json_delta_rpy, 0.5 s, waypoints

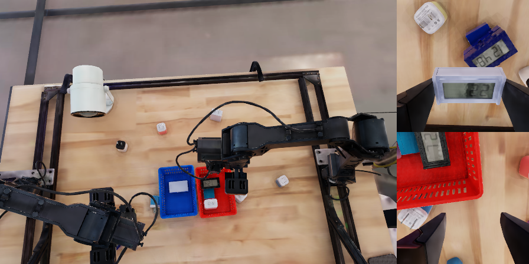R 34 -144 96, 0 -2 -100, 99 -12 0, 49. L -112 229 102, -2 17 -98, -100 -6 1, 58. Camera -152 -25 942, 33 -2 -94, -8 -100 0

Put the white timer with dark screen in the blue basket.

{"right": {"position": {"x": 89.8, "y": -70.5, "z": -15.3}, "rotation": {"roll": -0.1, "pitch": 0.2, "yaw": -6.9}, "grip": 0.63}, "left": {"position": {"x": 88.3, "y": -178.2, "z": -6.2}, "rotation": {"roll": -3.6, "pitch": -0.1, "yaw": -2.3}, "grip": 0.22}}
